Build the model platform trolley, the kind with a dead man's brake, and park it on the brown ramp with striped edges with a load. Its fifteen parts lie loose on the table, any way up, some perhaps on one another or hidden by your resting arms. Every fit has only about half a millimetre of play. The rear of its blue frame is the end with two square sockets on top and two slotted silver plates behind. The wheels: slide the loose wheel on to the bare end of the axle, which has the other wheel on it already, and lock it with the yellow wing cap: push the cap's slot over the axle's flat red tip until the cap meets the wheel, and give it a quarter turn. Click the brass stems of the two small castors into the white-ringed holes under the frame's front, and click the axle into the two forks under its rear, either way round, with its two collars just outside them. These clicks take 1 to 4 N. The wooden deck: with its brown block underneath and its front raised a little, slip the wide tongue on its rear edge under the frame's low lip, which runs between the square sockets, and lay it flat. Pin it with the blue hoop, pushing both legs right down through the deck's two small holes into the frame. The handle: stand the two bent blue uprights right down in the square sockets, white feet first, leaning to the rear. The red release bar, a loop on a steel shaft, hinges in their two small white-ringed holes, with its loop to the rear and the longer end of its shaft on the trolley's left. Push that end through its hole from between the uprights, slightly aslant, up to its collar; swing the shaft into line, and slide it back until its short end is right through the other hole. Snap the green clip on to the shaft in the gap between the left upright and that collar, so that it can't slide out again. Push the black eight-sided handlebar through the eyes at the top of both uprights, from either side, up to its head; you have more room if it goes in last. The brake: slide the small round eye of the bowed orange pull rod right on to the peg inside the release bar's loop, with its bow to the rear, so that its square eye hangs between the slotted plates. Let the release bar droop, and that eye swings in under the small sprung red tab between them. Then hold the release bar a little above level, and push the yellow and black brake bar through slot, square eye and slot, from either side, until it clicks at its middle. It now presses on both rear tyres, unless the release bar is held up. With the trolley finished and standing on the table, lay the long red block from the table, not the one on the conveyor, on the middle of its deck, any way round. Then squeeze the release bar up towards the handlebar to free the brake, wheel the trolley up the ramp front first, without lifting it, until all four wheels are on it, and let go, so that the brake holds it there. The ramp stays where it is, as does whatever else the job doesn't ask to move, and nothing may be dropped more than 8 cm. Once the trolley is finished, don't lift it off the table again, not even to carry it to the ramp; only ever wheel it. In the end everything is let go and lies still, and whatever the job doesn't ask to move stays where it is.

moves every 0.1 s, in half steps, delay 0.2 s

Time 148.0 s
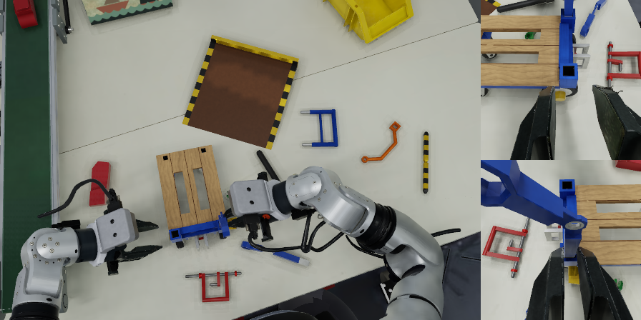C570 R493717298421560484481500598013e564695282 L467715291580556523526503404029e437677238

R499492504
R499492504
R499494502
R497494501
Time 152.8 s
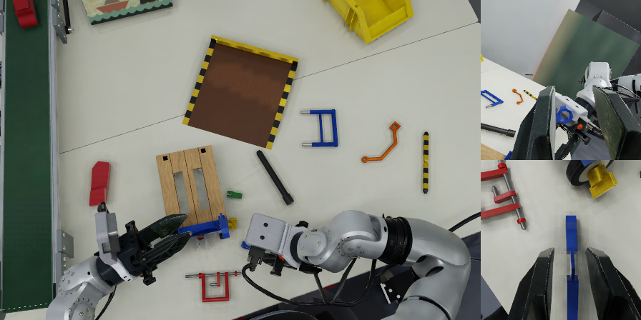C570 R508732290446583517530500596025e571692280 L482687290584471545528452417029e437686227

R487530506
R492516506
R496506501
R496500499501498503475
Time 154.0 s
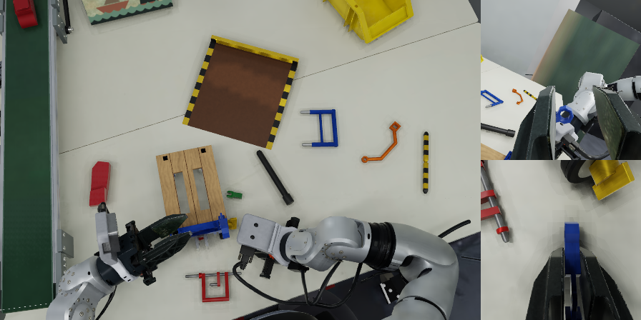C570 R506739291448584517530499596010e568695280 L482687290584471545528452417029e437686227

R498448499
R501466498
R501484498e504486506
R502496501
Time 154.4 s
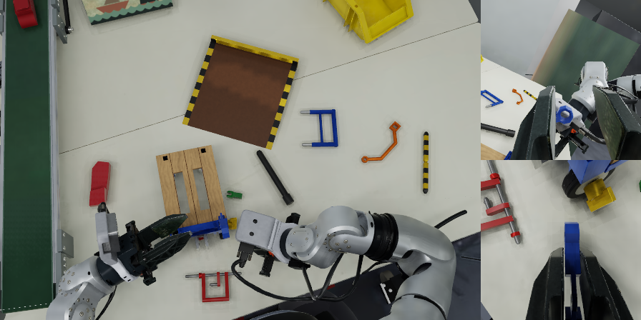C570 R505732291447583517529499596010e567693282 L482687290584471545528452417029e437686227

hold
hold
hold
hold
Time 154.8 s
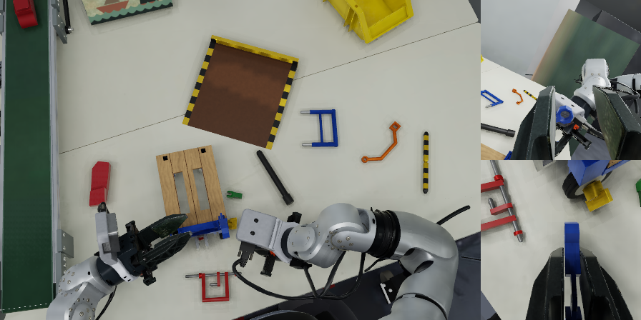C570 R506730291448583517529499596010e567691283 L482687290584471545528452417029e437686227

R504484506498500506491 L509472503500498500493
R511470510494498511491 L516444508501498498493
R511466512495498513491 L518434509499500497495
R510462514495496515491 L534444517498500495500
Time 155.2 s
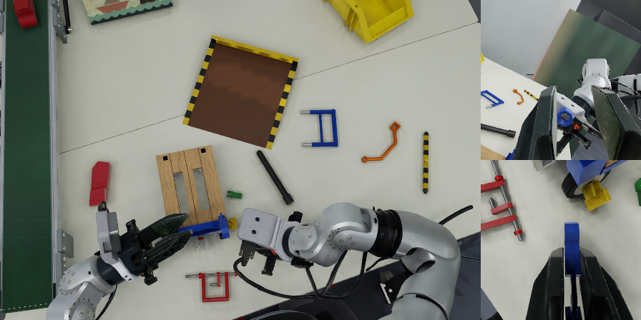C570 R507728292446583515529502596010e569690283 L484683291584471546529453417023e437685227

R511456517494496517491 L550454526496498494500e509522529
R509464516496498511491 L543468522e510530527
R507452517494496517491 L533508516
R508438520488492523491e531462490 L526548516
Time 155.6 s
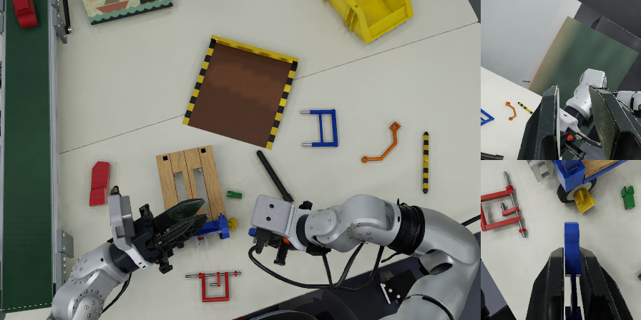C570 R509722294439578511527508596010e574685282 L491674294583468546527450418023e438686230

R511436527491494524491e529460489 L524558515
R500432523487492529491 L511538510
R490422522486492533491 L503516503e511522500
R495444520489496524491 Le507518498
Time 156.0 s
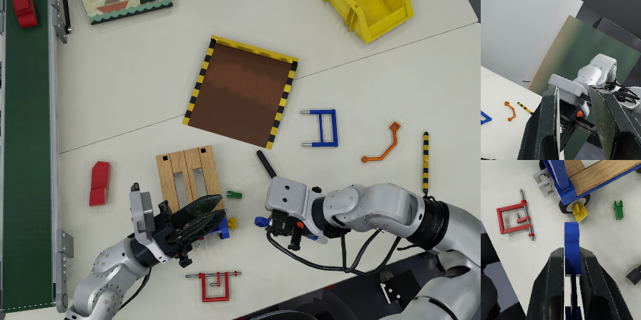C570 R510712296428570500519519596010e578680280 L495682297583470547528450418023e440692233

R491440520489496526491
R485430518487492529491 L497498503
R479418522483492534491 L499500502
R474418518483492536491
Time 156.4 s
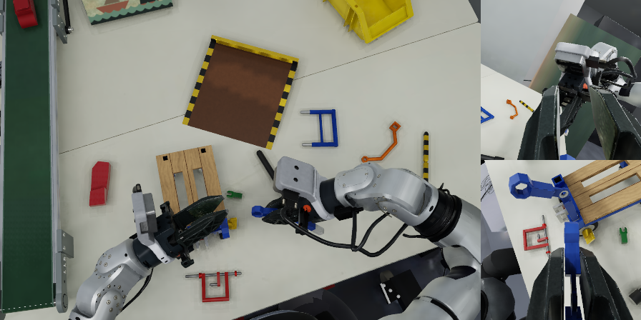C570 R507701298418557491510530595010e578677281 L495682297583470547529451418023e441694233

R467422516480492538491
R461424514480490538491
R453430507480490538491 Le507512498
R454444505482492532491 Le507514498
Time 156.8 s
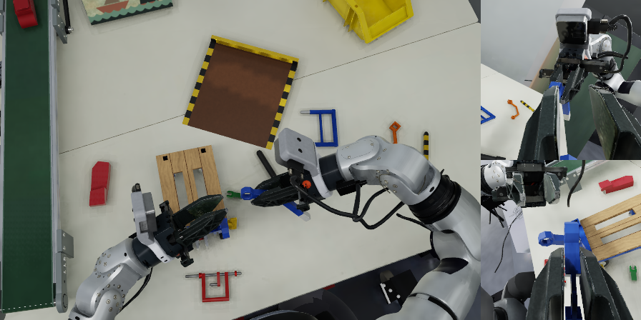C570 R501687300409536480496541591010e573677285 L495682297583470547529451418023e442694233

R461456503485494524491
R466466501489496519491
R470474500492496516491
R473478499493498513491
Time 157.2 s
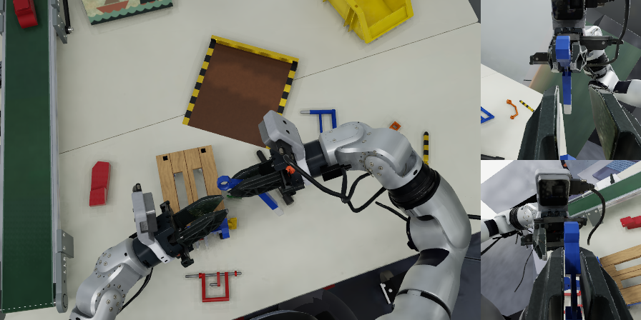C570 R494680300406520474486548587010e568679288 L495682297583470547528451418023e442695233

R477480500496498511491
R481482500497498509491
R483484500497498508491
R485484501497498508491
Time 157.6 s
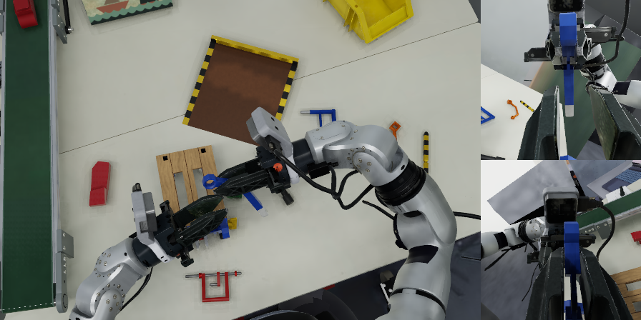C570 R488677299405512471480550584010e564680289 L495682297583470547528451418023e442696233

R485486499497498508491 Le507512498
R485486499497498508491 Le507514498
R490486499498500506491
R494490500
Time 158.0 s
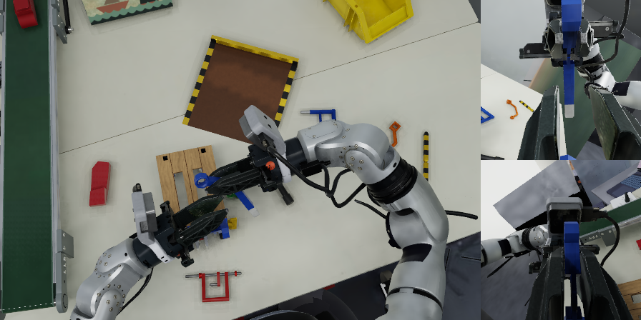C570 R486675299405508469478551583010e562681290 L495682297583469547528450418023e443696233

R498492499
R498492499
R500492500
R500492500
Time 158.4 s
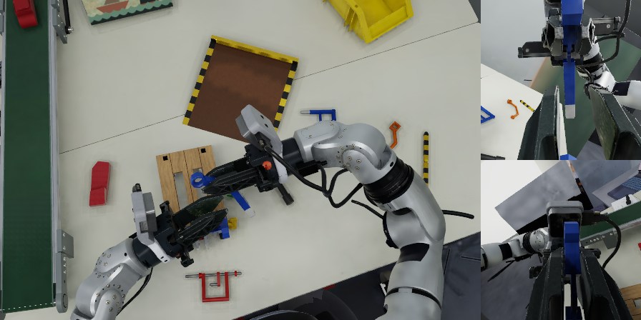C570 R485675299405507470478552583010e561681290 L495682297583470547528451418023e443697233

R500492500
R500494500
R500496500
hold
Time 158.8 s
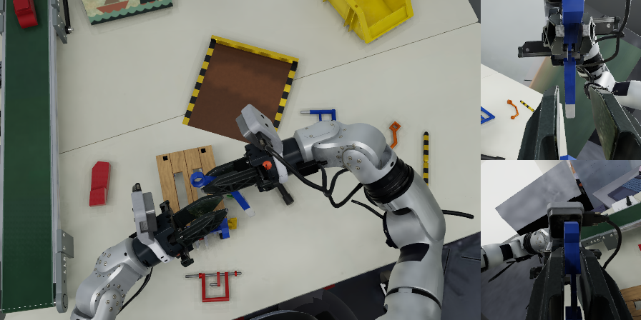C570 R485674299405507470477551583010e561681290 L495682297583470547528451418023e443697233

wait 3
L513496507497502501500
L523494512
L529494515497504503500
L518498509
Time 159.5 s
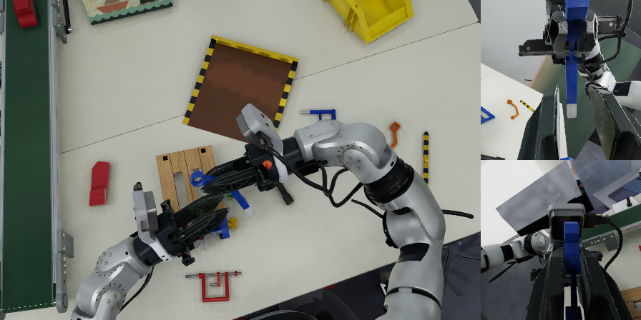C570 R485674299405506470477551583010e561681290 L497681298583470547528451418023e444697234

L514498507
L515498505
L517496506
L511496504
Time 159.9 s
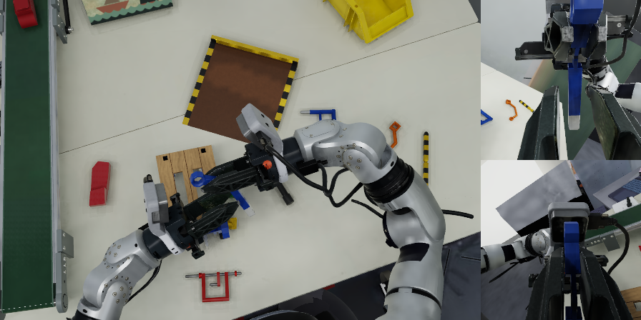C570 R485674299405506470477551583010e561681290 L500681299584472546528450418023e445697237

L511496504
L513496505
L515496505
L509498503e510510508
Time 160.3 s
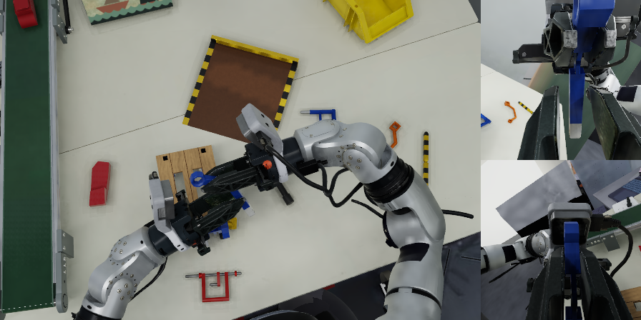C570 R485674299405506470477551583010e561681290 L502680300584472546528450418023e446698238

L506498502e509508505
L502498501500500500477
L499498502499500502477
L500498500500500500491
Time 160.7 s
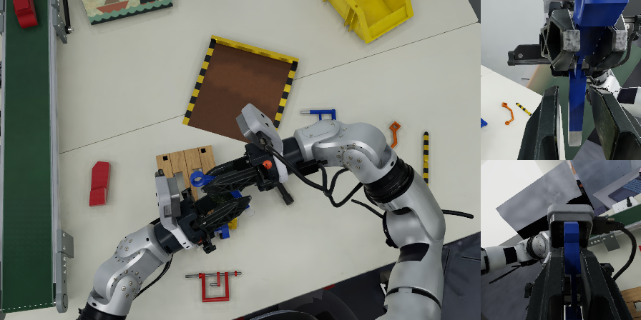C570 R485674299405506470477551583010e561681290 L503680301584472546527449418010e447699239

L500500500500500500492
L500500500500500500492
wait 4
R500500500500500500517
R502500501501500498517
R502500501501500498512
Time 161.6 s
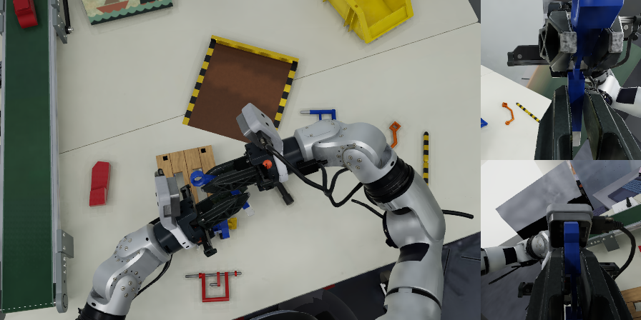C570 R485674299405506470477551583013e561681290 L503680301584472546528449418009e447699239

hold
R501504503
hold
hold
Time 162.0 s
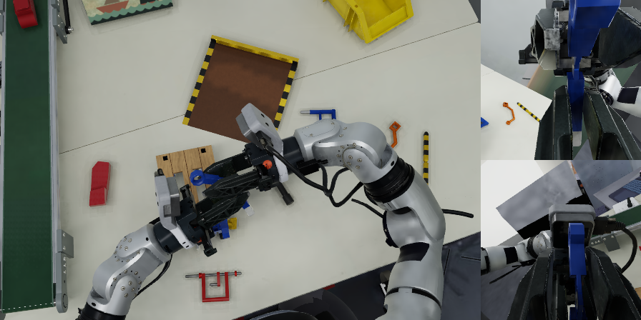C570 R485674299405506469477551583025e561680290 L503680301584472546528449418009e447699239

R513492511
R527482520
R536476525
R536476525
R522486516 L489490500499486508492
R508496507 L479480499501472515492
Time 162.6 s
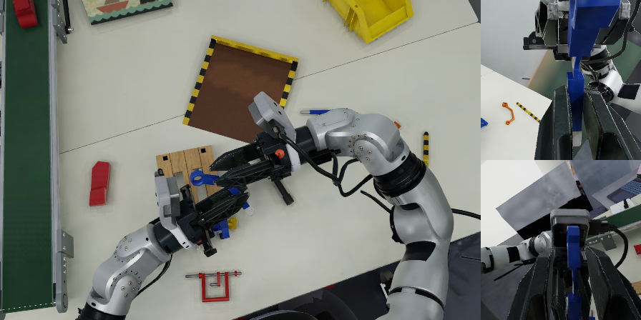C570 R491670303405507470477551583025e563677291 L503680301584472546528449418009e446699238

L474476495502464518492
L474474495505462517492
L472482496505460517492
L469488497504460518492
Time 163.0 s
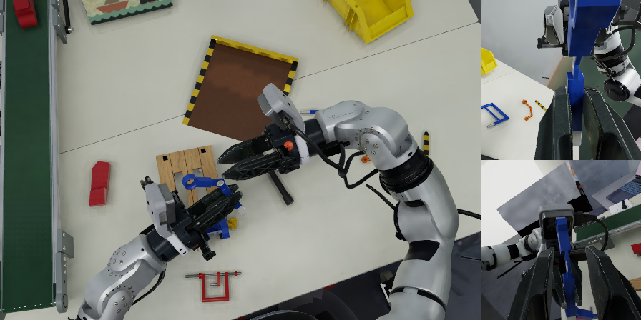C570 R492669304405507470477551583025e563675291 L500678301578480559545452425009e444697235

L469494497504460518492e497506471
L469498497504458518492e501508475
L467506497505458521492
L467512497505458523492
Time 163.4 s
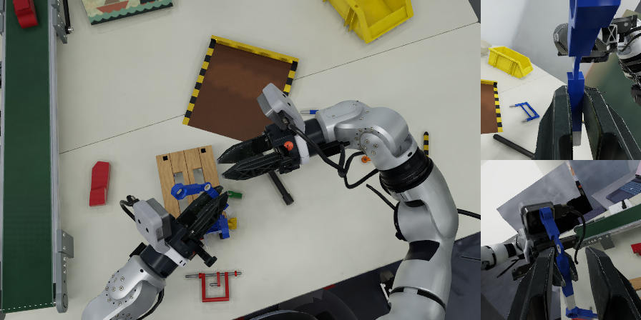C570 R492669304405507470478551583025e563675291 L494677300562488578568459440009e442696229

L465512498505458523492
L465514498505458523492
L463520497503458522492
L465524498503458520492
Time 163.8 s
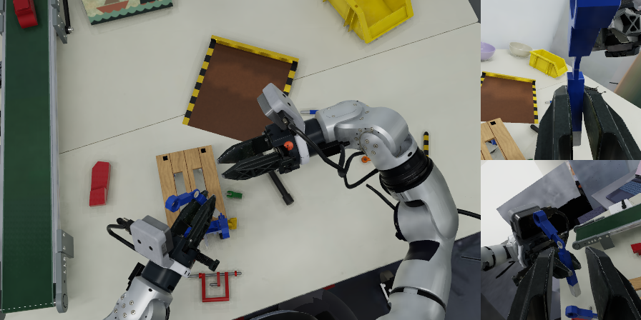C570 R492669304405507470478551583025e563675291 L489680300542495590586470458009e442698225

L467530497503458520492
L468532495503458522492
L466540494502458524492
L466544494502460524492
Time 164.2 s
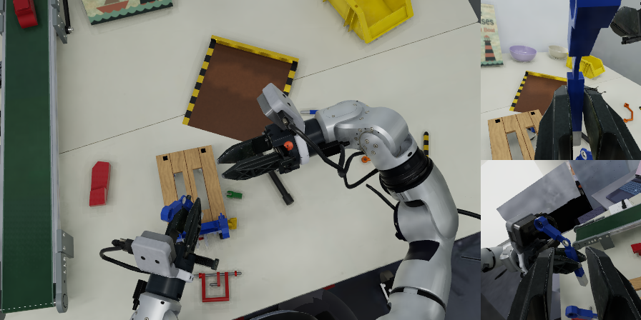C570 R492669304405507470477551583025e563675291 L483685299519497598596481481009e444701223

L467550492502458524492
L469552493503460522492
L479538495500472517492
L482534496501478515492
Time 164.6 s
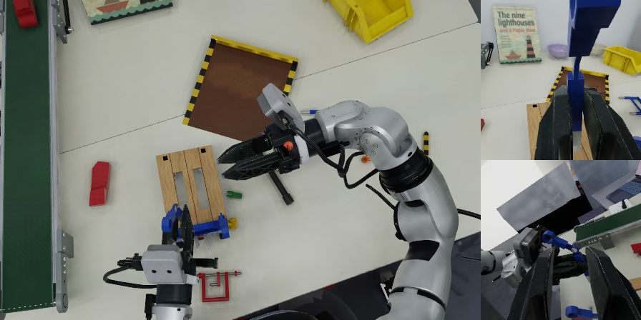C570 R492669304405507470477551583025e563675291 L478692299498498600600492501009e448705221

L485532495502480511492
L485534495500480511492
L489524494501484509492e508506496
L492520493502488507492
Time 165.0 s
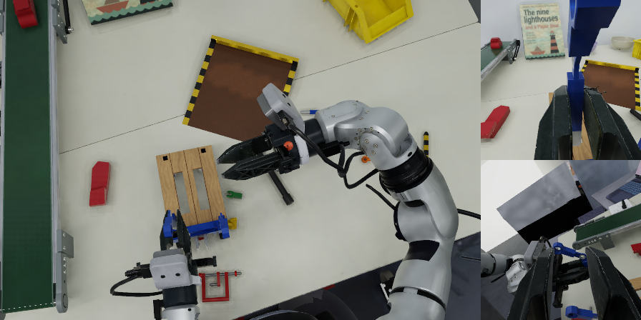C570 R492669304405507470477551583025e563675291 L474700299483497599599501517009e452708220

L498514495502492505492
L499512496
L503514497
L503516497
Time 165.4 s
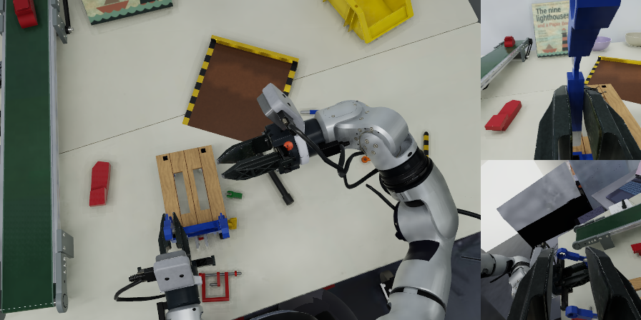C570 R492669304405507470477551583025e563675291 L473702298478496597597504522009e453709219

L504518495
L504518495
L504512495
L506504496
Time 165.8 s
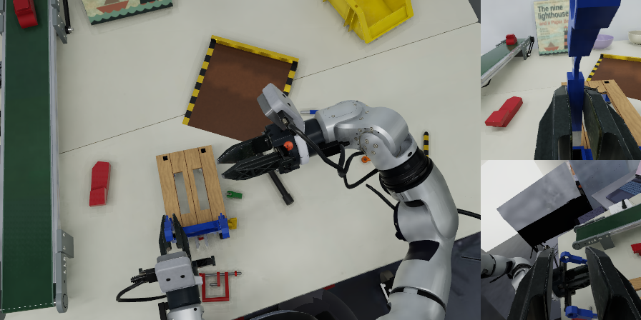C570 R492669304405507470477551583025e563675291 L473705298477496597597504523009e453710219

L506500496
L506500496
L506500496
L506500496
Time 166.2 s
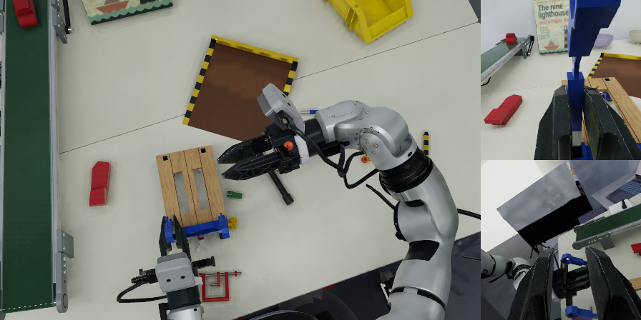C570 R492669304405507470477551583025e563675291 L473706298477496597597504523009e454710218

L505500498
hold
hold
hold
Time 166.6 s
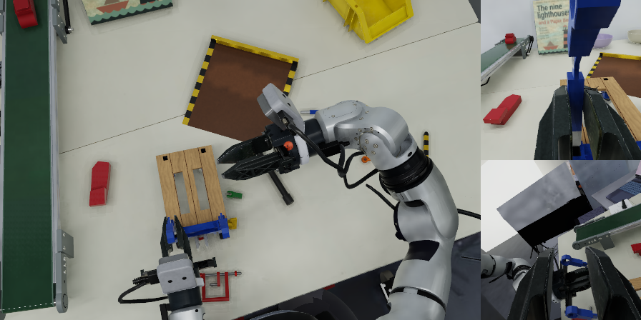C570 R492669304405507470477551583025e563675291 L473706298477495597597504523009e454710218

hold
L499504496
L498510493501502498492
L498508495
L496504499
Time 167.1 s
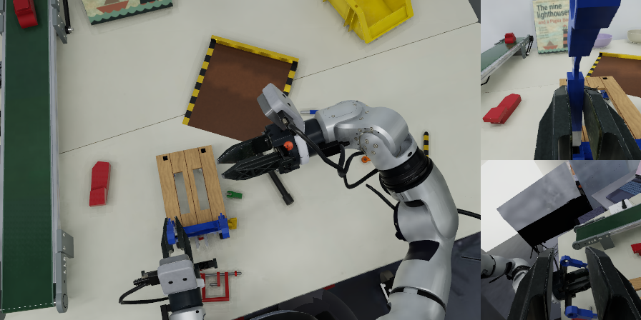C570 R492669304405507470477551583025e563675291 L473707297478496597597504523009e454710217

hold
hold
hold
hold
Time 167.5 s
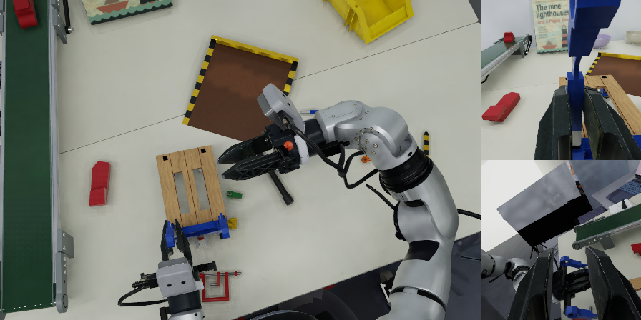C570 R492669304405507470477551583025e563675291 L473707297478495597597504522009e454710216

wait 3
L498504499
L500508500
L500510500
L502510501
L502514501
L503516499
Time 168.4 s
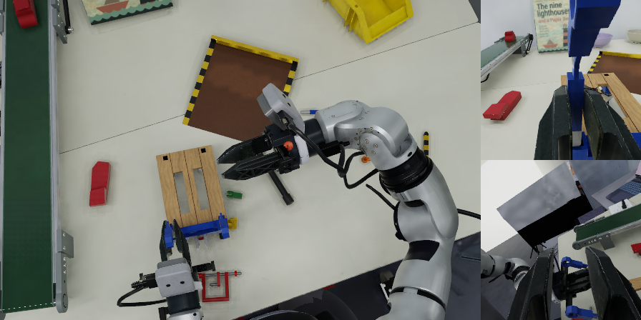C570 R492669304405507470477551583025e563675291 L473708297478495597597503522009e454710216

L501516498
L503514499
L502514501
L502514501
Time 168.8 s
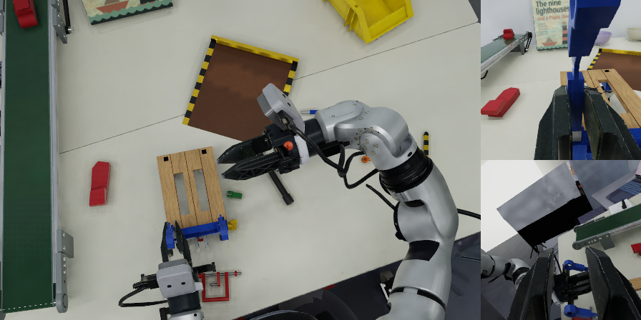C570 R492669304405507470477551583025e563675291 L473710297478495598598503522009e454710215

L502512501
L503512499
L503508499
L503506499
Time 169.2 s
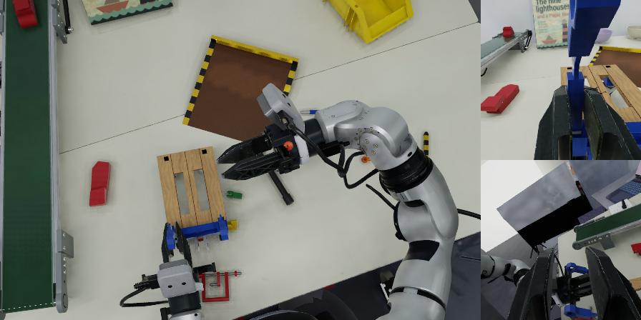C570 R492669304405507470477551583025e563675291 L473713297478495597597504522009e455711215

L503504499
L503504499
L503504499
L503504499
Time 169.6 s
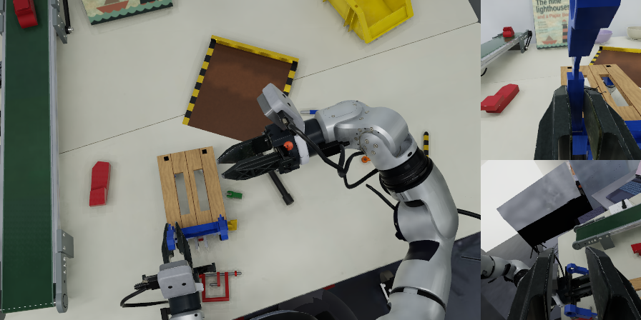C570 R492669304405507470477551583025e563675291 L473713297478494597597503522009e455711215

L503504499
L502504501
L502504501
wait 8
L500500500498500499517
L500500500500500500517
L498496499502500501512
L497486501506498500500
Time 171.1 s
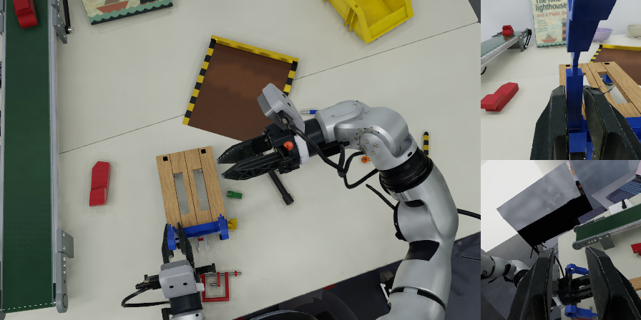C570 R492669304405507470477551583025e563675291 L473714297478496598598504522018e455711215

L497486501
L497488501
L497490501
L497494501
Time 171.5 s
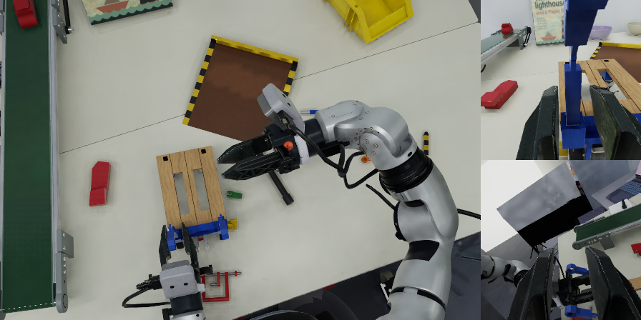C570 R492669304405507470477551583025e563675291 L473714297478496598597504522024e456711215

hold
hold
hold
hold
